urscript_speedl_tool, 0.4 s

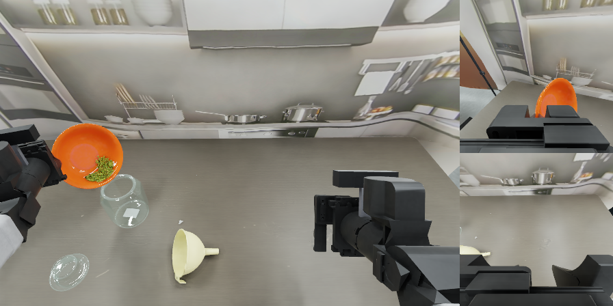R 213 471 246, 2 68 73, 100 0 -2, 74. L -430 445 422, -28 23 93, 96 -2 29, 5. Camera 694, 0 69 72, 100 0 0

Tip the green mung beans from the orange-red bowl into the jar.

speedl(in_tool([0.000, 0.000, 0.000, 0.00, 0.00, 0.00]), a=5) # right
rq_move(0) # right
speedl(in_tool([0.001, 0.014, -0.016, 0.03, 0.14, 0.13]), a=5) # left
rq_move(255) # left
